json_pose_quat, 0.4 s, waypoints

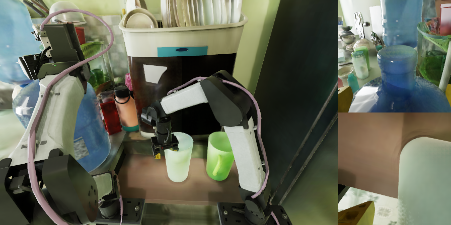R 214 66 56, 0 1 -100, 34 -94 -1, 49. L 210 414 459, 53 85 -1, 85 -53 -1, 94. Camera -259 1 559, 85 8 -52, 7 -100 -3
{"right": {"position": [0.214, 0.066, 0.056], "rotation": [0.005, -0.985, -0.171, 0.000], "gripper": 0.049}, "left": {"position": [0.210, 0.414, 0.459], "rotation": [0.342, -0.623, -0.342, -0.615], "gripper": 0.094}}

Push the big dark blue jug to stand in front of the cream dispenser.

{"right": {"position": [0.211, 0.059, 0.048], "rotation": [-0.007, -0.985, -0.171, 0.006], "gripper": 0.000}, "left": {"rotation": [0.342, -0.624, -0.342, -0.614]}}
